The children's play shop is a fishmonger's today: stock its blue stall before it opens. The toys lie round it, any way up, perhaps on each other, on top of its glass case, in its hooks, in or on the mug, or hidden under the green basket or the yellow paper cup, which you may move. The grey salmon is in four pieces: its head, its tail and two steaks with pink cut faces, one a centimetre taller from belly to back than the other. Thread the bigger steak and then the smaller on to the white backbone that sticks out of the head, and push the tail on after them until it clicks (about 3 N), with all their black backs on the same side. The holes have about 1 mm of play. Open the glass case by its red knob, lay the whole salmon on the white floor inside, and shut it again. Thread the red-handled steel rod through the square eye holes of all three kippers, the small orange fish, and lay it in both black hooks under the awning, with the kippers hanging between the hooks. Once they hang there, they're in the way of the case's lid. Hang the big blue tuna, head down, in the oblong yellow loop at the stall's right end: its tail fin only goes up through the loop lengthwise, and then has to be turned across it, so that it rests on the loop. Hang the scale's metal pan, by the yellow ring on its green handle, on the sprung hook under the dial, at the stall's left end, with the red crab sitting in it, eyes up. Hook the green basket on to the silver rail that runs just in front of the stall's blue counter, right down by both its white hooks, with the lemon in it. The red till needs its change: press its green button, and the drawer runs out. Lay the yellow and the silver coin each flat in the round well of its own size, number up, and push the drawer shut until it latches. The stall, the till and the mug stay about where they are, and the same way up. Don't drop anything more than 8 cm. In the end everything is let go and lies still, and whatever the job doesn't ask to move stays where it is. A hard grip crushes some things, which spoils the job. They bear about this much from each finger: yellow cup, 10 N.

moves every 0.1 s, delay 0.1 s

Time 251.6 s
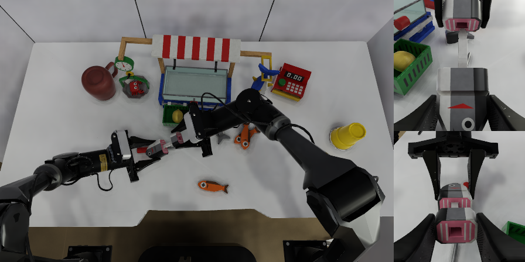C572 R488664296420556479471494596037 L474677292587541527528504404046

R499510499
R499510499
R499510499
R500509499
R500506498 L502498499
R500505498 L502497499
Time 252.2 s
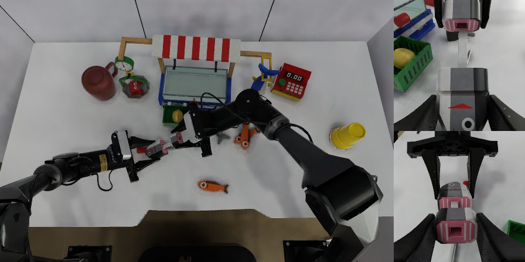C572 R488665296420556479472495596037 L473678292586542528529504404046

R500504498 L502497500
R500504498 L502497500
R500503498 L502497500
R500503498 L502497500
R500503499 L502497500
R500502499 L502497500
R500502499 L502497500
R500502499 L502498500
R500502499 L502498500
R500502499 L502498500
L502498500
L502498500
R504498501 L501498500
R508495502 L501498500
R511494503 L501497500
R513492503 L501498500
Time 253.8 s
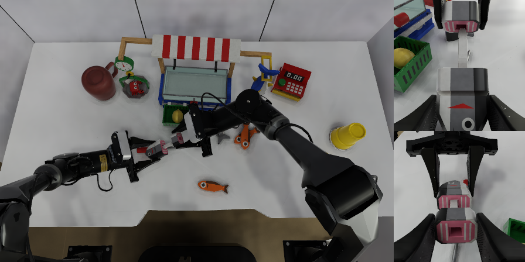C572 R488666296420556478471496596037 L474677292587541527528504404046

R512490504 L497504501
R510491506 L495504502500499503490
R510491507 L495505503500498503490
R510491507 L495505503499498503490
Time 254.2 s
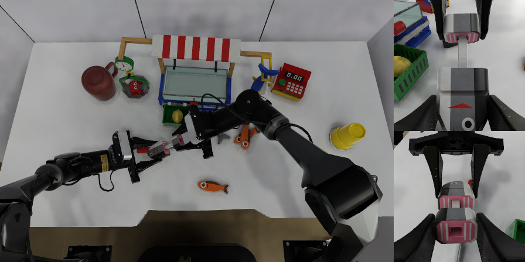C572 R488666295421556476470497595037 L475676291588539526527504404046

R510491507 L495504503500498503490
R510491507 L495504502
R509492506 L497504501
R505492504 L498503500
R500493500 L499503499
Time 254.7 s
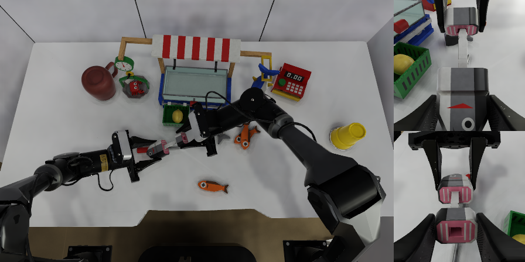C572 R491666297421557478471497596037 L474676292587540527528505404046

R497492498 L500503499
R496493498 L500503499
R497495498 L500503499
R497497499 L500503499
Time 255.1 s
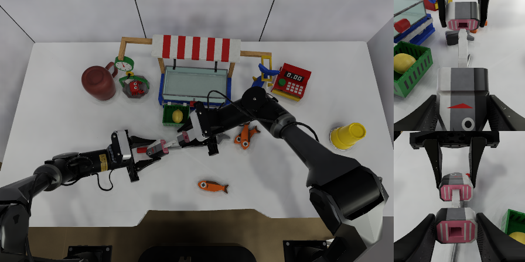C572 R492665297421557478471496596037 L474677292587540528528505404046

R498497500 L500502499
R498498501
hold
hold
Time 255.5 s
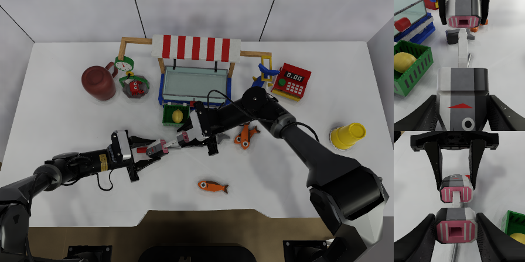C572 R491664297420557478471496596037 L474677292587541528528505404046

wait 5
R498502498
R496503497500499501500
R495504497
R495506497
R495508498
